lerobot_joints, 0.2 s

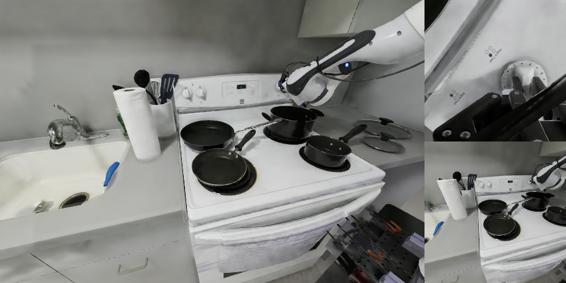R joints -33 29 26 -112 23 209 20, 780 -204 212, 89 -24 -39, 46 52 72, 18. Camera 190 575 404, 75 -40 -53, -48 -88 -2
{"j1.pos": -32.6, "j2.pos": 29.3, "j3.pos": 26.5, "j4.pos": -111.5, "j5.pos": 23.1, "j6.pos": 209.0, "j7.pos": 19.7, "grip.pos": 20}

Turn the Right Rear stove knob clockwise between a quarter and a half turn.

{"j1.pos": -41.8, "j2.pos": 33.3, "j3.pos": 40.1, "j4.pos": -109.7, "j5.pos": 31.9, "j6.pos": 211.9, "j7.pos": 47.0, "grip.pos": 0}
